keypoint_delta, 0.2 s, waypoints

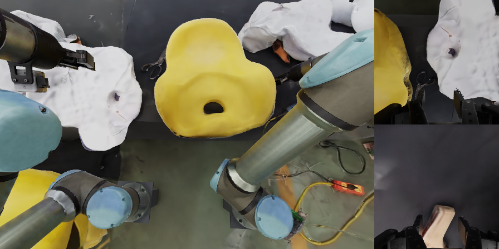R 468 725 540, -33 89 32, -81 -9 -59, 54. L -298 344 316, 1 88 47, -100 -1 5, 45. Camera 750, -2 93 37, 100 2 0

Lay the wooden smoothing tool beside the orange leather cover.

R500504500504501503496500497 L500500500504500500495500500
